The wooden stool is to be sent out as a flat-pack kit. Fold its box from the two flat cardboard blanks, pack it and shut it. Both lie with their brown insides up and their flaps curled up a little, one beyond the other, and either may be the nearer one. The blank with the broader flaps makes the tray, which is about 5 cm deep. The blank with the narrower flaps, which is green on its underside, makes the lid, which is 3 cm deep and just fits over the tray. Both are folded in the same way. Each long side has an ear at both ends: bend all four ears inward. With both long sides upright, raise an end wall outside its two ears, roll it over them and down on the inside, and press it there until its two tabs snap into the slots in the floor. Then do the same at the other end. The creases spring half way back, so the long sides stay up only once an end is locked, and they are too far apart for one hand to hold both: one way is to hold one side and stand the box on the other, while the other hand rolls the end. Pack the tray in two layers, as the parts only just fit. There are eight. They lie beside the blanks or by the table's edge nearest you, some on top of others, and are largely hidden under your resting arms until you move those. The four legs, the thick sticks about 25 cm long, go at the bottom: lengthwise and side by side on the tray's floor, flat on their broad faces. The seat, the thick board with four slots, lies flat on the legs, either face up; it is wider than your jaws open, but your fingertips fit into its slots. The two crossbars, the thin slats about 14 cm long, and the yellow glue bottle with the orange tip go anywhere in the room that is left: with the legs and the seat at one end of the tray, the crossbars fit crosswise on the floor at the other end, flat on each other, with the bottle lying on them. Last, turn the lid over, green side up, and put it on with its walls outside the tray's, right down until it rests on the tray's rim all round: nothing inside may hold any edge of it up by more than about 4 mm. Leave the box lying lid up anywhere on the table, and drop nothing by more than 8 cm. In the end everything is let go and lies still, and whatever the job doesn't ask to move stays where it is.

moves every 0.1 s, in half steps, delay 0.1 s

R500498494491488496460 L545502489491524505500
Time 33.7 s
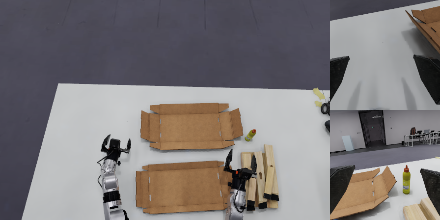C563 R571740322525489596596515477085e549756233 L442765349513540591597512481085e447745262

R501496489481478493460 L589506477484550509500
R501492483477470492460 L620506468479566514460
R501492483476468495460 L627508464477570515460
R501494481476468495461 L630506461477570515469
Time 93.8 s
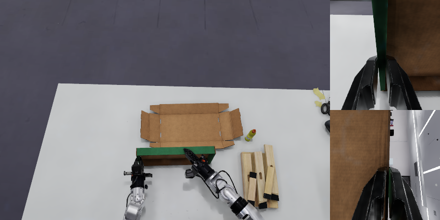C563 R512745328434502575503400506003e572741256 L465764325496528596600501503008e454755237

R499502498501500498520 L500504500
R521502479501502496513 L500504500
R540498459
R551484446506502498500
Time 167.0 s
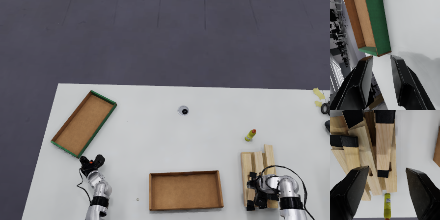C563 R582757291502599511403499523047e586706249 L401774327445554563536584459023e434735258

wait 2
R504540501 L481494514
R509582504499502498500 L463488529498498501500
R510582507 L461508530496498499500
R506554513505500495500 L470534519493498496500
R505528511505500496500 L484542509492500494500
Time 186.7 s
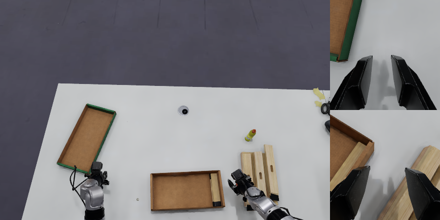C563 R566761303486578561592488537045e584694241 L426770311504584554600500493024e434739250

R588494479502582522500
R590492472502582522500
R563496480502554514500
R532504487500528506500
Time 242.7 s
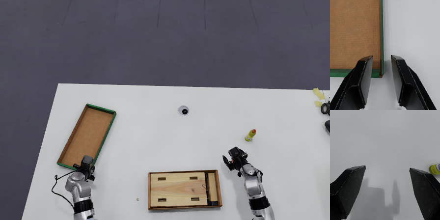C563 R568765333486564575593483532057e576737255 L411770319503583556594517470024e430730253

R597482533530578516500
R586484523530580518500
R570484513530578516500
R560486508530578516500
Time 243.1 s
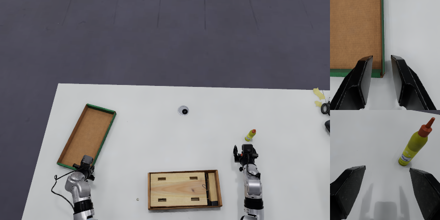C563 R581765337517552584598494484057e568744256 L411770319502583556594518470024e430730253

R541482505521550509500
R528482502513524501500
R513484501505506496500
R503486503
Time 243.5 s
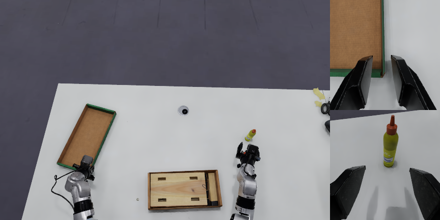C563 R586764338533546582593501463057e562748257 L411770319502583556594518470024e430730253

R499490502
R497490503
R497490505
R497494503
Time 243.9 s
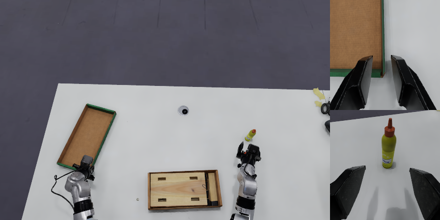C563 R587763338534546582593500462057e562748257 L411770319502583556594518470024e430730253

R497496503
R499496502
hold
hold
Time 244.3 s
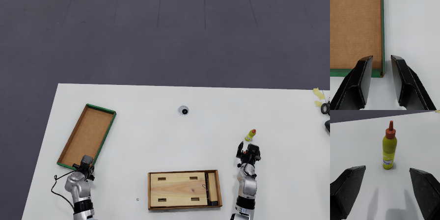C563 R586762338533545583593500462057e562748258 L411770319502583556594518470024e430730254

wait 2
R508510521 L501516510
R518520543 L502532520
R526534555 L503548526
R529542552 L503556524
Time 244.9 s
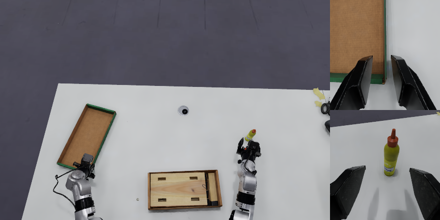C563 R588763345533544584593501463057e562745262 L411773323502582557594518471024e432731257

R527540542 L501548516
R522536533 L501540510
R514528521 L502534508
R510522512 L505532511
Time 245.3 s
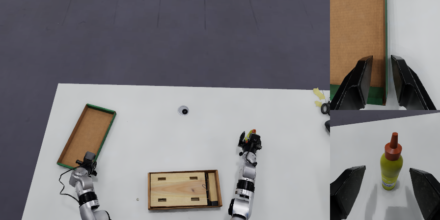C563 R592768352533544583593501462057e562739270 L411779326502582557594518471024e434732262

R505514503 L505524505
R502508501 L506516498
R500502500499498498460 L508508498498502501476
R500502500499500498460 L508508500498502499476
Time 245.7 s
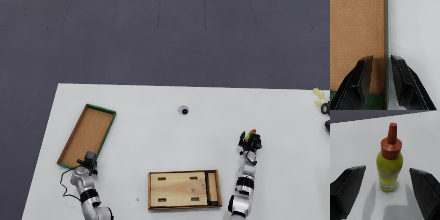C563 R593770353534545583592501462043e561738272 L410781327501582557594518471010e436732264

R500498500499500498460 L508506500498502499490
R500500500499500498474 L508508500
R498500501499498498474 L508506500
R500500500499498498474 L506506500
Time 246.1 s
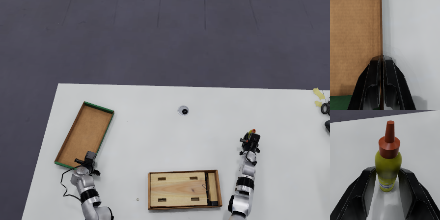C563 R593770353534545583593500462026e561737272 L410781327501583556594518471002e436732264

L506504498
L504504499
L504504499
L503504497
R500478500 L501504498
R500456500 L501504498
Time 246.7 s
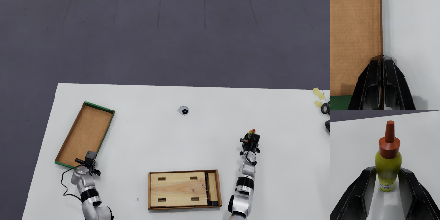C563 R593769353534545583593499463026e562738271 L411781327501583556594519470002e436732264

R491456490503478489490 L501504498
R481470478504454478490 L501504498
R471480471504438470490
R460478476505432467490 L501504498
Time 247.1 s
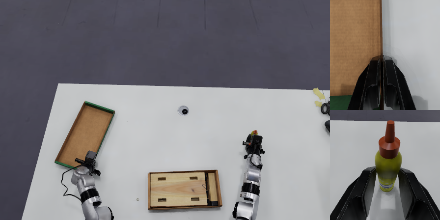C563 R592765348521542588598488483026e567740264 L411781327501583556594519470002e436732264

R459478474506434463490
R463482471504436462490
R463484471503436460490
R464484469503438460490
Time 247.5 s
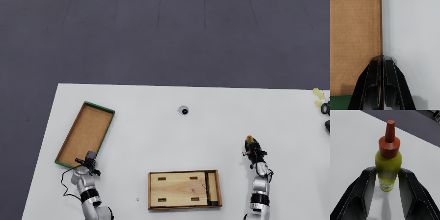C563 R585762343493540591591465522026e574738256 L411781327501583556594519470002e436732264

R465490466502440458490
R469496463500444456490
R471496463502444456490
R471496463502446456490
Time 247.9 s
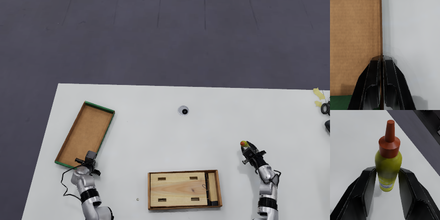C563 R578761337470545584563443553026e578735253 L411781327501583556594519470002e436732264

R473496462501448454490
R473498462501448452490
R470498461501448452490
R467496464503448451490
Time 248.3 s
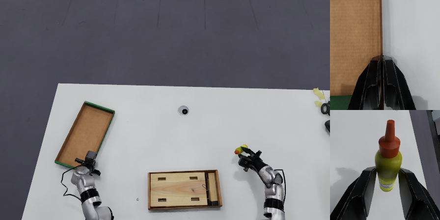C563 R572762329458557571522431569026e581730252 L411781327501583556594519470002e436732264

R465490466505448451490
R465492466505450451490
R465492466505452451490
R465492466507452450490
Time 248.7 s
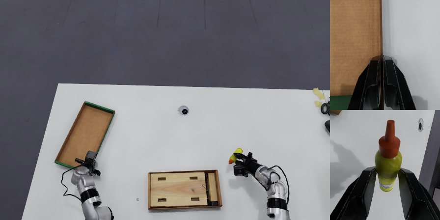C563 R565762322457570557476430568026e583726251 L411781327501583556594519470002e436732264

R465494464506452448490
R465496464506452448490
R464498462506454448490
R463496465508454448490
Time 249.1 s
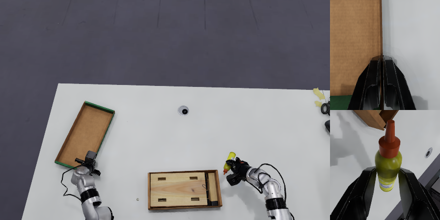C563 R558763314465583545435445552026e585722250 L411781327501583556594519470002e436732264

R460494463510454447490
R462494463510456447490
R461496459512456447490
R460498455512456447490
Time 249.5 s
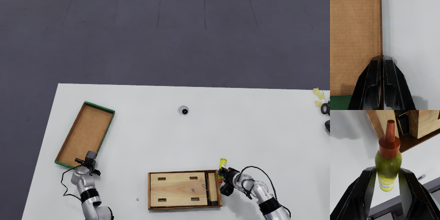C563 R550764305481590539408470524026e585720251 L411781327501583556594519470002e436732264

R457502444514456446490
R452506433514458448490
R468504455512474468490
R489498484507492488490
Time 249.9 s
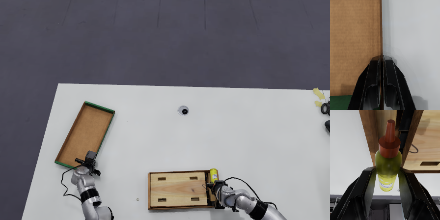C563 R541765294497590543400499495026e584722253 L411781327501583556594519470002e436732264

R507498502
R504498505
R504498507
R504498507
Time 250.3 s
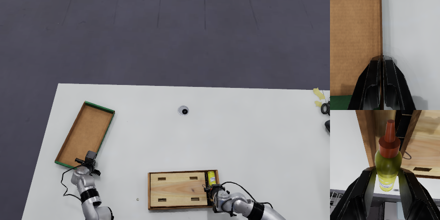C563 R542765294499590544400501495026e583723254 L411781327501583556594519470002e436732264

R502498506
R502498506
hold
hold
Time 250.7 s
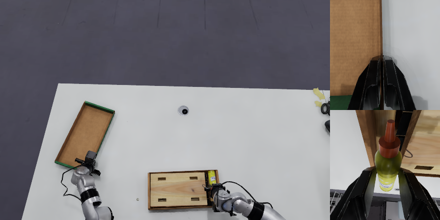C563 R542765294499590544400500497026e583723254 L411781327501583556594519470002e436732264

hold
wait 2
L501494498
L501486498
L502466499
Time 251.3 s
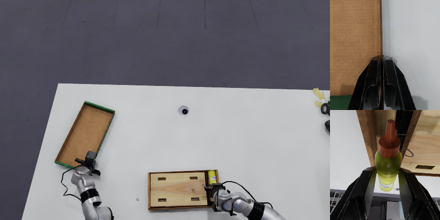C563 R542765295499590544400500497026e583723254 L412781327502583555594518470002e435732264

L496448501
L501444525518510513498
Re503484503 L509446547534520526498
R498522501e500500500 L520448563546528530498
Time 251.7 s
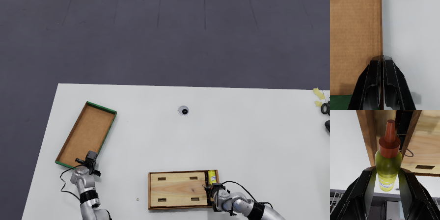C563 R542764295499590544400500497026e583724254 L413778327502582557592521466002e434733261

R497544497502500499490 L526444568549530532498
R496550499 L529444565551530533498
R503540503 L530444560550528536498
R501526504 L537444556552528535498
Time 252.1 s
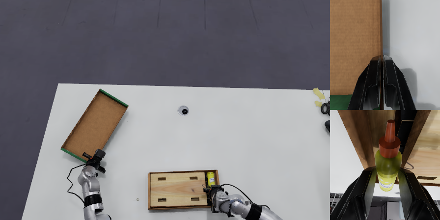C563 R542772294499589545400500498026e583726253 L420775335502567574579544458002e436737258

R502518501 L542442552550528536498
R500508500 L550446544549528534498
R499504498 L555446538549528534498
R499502498500500500514 L561448532551528533498
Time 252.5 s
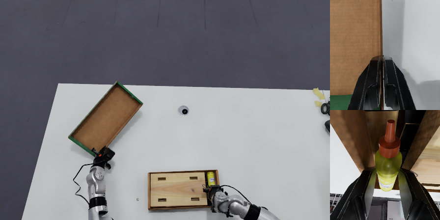C563 R542774295499589545400500498026e582727252 L428771342505547588563567461002e438740257

R499502498500500500506 L566448527551528533498
R499466498 L567450516549526532498
R499428498 L569452507549526532498
R493414506484512523500 L573450502549528532498
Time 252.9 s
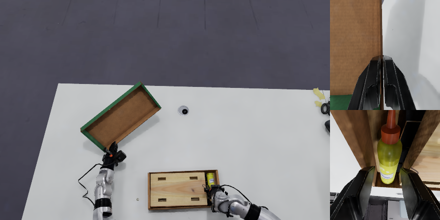C563 R543769295501589546400502498032e583724253 L439767344512526596543586472002e440743256

R487424514466524547500 L580446498550530529498
R487428518454536563518 L576450491549528527498
R481420522453540568518 L577452486549528527498
R476410519455542567510 L576452482549528527498
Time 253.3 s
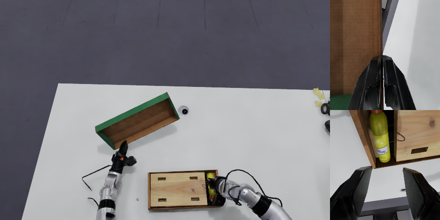C563 R541755298480594527405475519048e584715256 L453762343526504596523597490002e441744256

R474402520457544566500e498462513 L573452479548528528498
R472390518459548566500e497460511 L573450477549530526498
R469384515458552564500 L572450475549530526498
R459376516459556562500 L569450472548530524498
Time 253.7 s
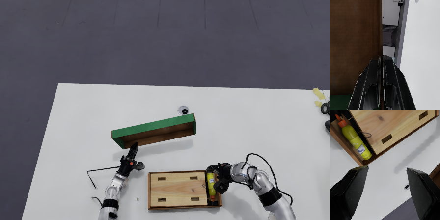C563 R536738302452586515429452551049e583709259 L466757339544485589507599513002e442744257

R454366521462560557500 L565454471547530526498
R456370535460564551500 L541462482532520516498
R459384547457566546500 L516474491519510507498
R475418572451566545500 L499478498508502500498
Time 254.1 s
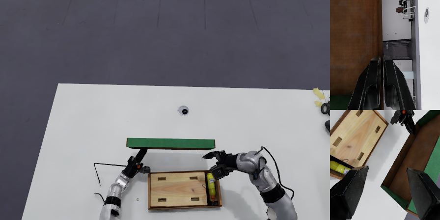C563 R527715308434572519469450581049e580703264 L475753335557477579499596528002e443744258

R490448590444564545500 L498478501508500500498
R504476565461542530500 L496480501508500498498
R509488533483522513500e490486509 L497478503508500498498
R509494508497508503500e503488495 L497482503506500498498
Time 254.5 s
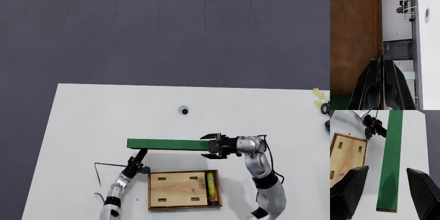C563 R526710319427565521500469595049e575701271 L475752335557476579499595530002e442744258

R499490502 L497488503
R496488501 L498490501
R499486502 L500494500
R498490501
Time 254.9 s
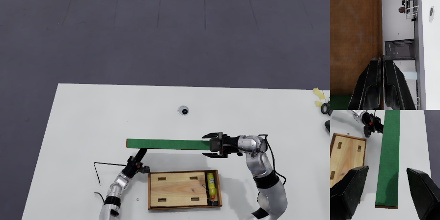C563 R526709319427565522502470595049e575700271 L474751335557474578500595532002e442744258

R498492501
R498494501
R500496500
hold
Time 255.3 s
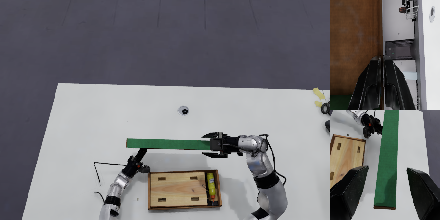C563 R526708319426564522502469595049e575700271 L474751335557474578500595532002e442744258

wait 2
R485512504
R469524509500504500500
R460536512
R458540512498504499500
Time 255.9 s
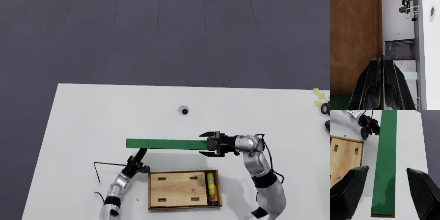C563 R522711321426563524504468595049e574701273 L474751335557474578500595532002e442744258

R463538510
R469534509
R483522505
R492514502
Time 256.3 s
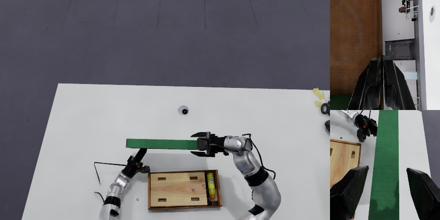C563 R516715323426563524504469595049e572703275 L474751335557474578500595531002e442744258

R500510500499500498460
R499508498499500498460
R499506498499500498465
R500506500499500498468
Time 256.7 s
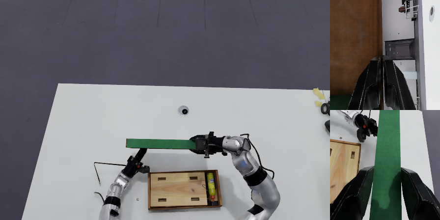C563 R516716323426563524505469595032e572703275 L474751335556475579499595531002e442744258

R500504500499500498468
R500504500499500498468
R500504500
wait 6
L500498500502502499520
L500498500502502499520
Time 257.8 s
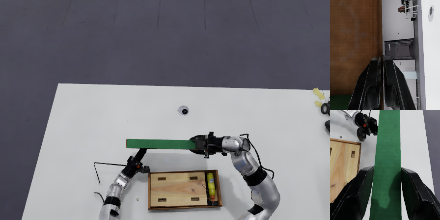C563 R516717323427564524504469595032e572703275 L474751335556474578500595532008e442744258

L501502502500500500513
L499510502
R502496499 L482512487
L466514470
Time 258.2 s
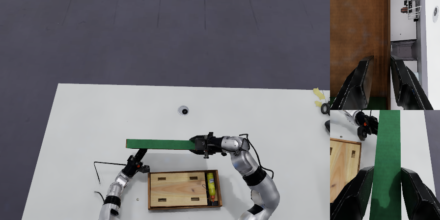C563 R516717323427564524504469595032e572703275 L474751335557473578500595532021e441743257

R500496500 L457508458
L457496458
R518506491515496508490 L426486467
R534514480529490513490 L399480473
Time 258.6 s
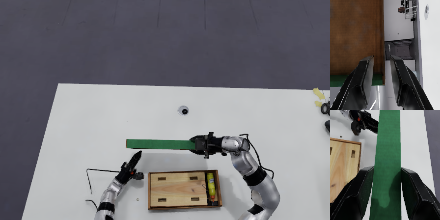C563 R518718322427563525505468594032e574705272 L465752327558474578499595532021e438742253

R543520469540486516490 L421504500480488495500
R537512462549480517490 L464530521458478491500
R541518455550480515490 L496536528448472486500
R542518451552478514490 L500528529448470486500
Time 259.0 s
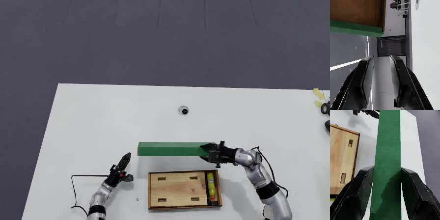C563 R528726317421552533503449586032e582711259 L456757328549490586499599512021e434739250

R540524445555480509490 L501520525448470486479
R542530442556484507490 L501514518446472484479
R536538438557490502490 L503508510445474482492
R527542434556492501490 L501504504445476480500
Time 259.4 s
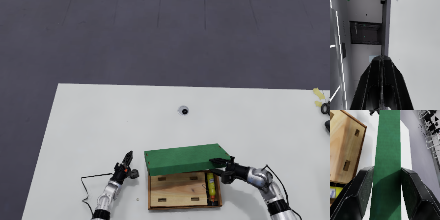C563 R537736306416538539499427569032e586715244 L457761332534518592507597478000e434740246

R509542429555496495490e499532423 L499500496443478477500
R494542429552498491490e488550414 L497498488443480475500
R475540428551504488490 L495494483444486472500
R464538431552508485490 L494492479446488470500
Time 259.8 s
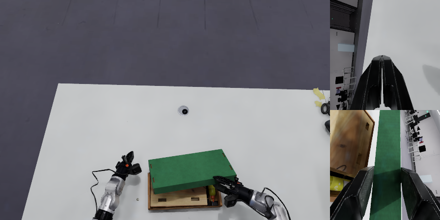C563 R537746293418527550498411546032e583723228 L458761330529545585524582448000e433738246

R451538431548512484490 L492490473447492467500
R440536430545514483490 L493488469446494465500
R455524451527506486490 L490486465448496463500
R474510474512500490490 L488486464449498460500
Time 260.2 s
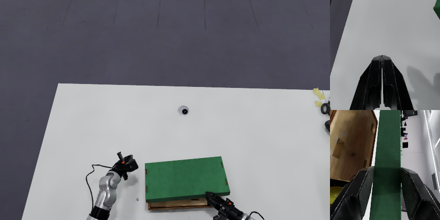C563 R530752282426519564494402521032e573733213 L457760325538564567540554426000e431734248

R486500487 L483488461451498458500
R489498491 L480486460450498456500
R491496492498498507490 L478484460452500455500
R491496492498498507490 L476482459453500453500
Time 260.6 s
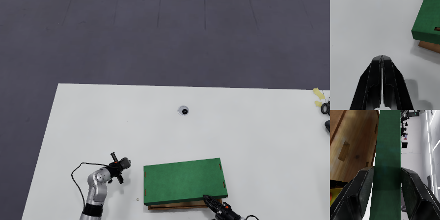C563 R529752282425520564490402519032e571734211 L455758318555570546548518414000e430731251

R491498492498498507490 L482488474470500469500
R494498493 L488492489487498485500
R495498497 L493494498
L494494500
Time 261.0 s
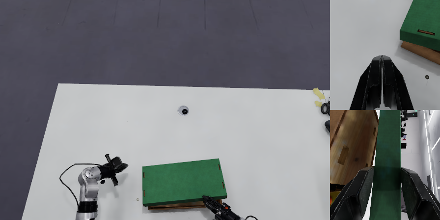C563 R528752281424518563492402520032e571734210 L454757315565567536549500413000e429729252

L494496500
L492496502
L494498502
L496498501
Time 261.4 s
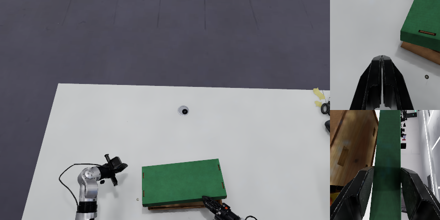C563 R528752281424518563493402520032e571734210 L453757315564567537550500413000e429729252

hold
hold
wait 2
R501506496501504498490
R498512492505508495490
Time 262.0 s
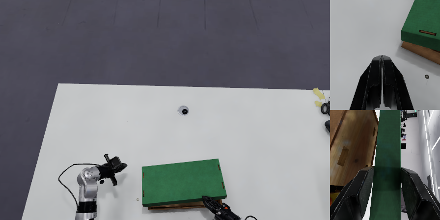C563 R528752281425518563494402520032e570735210 L453757315564567537550500413000e429729253

R498530494505506495490 L521508507499504504500
R501540498503502495490 L542516515496510507500
R503542495 L559526518495514512500
R502536493 L561534516492514515500
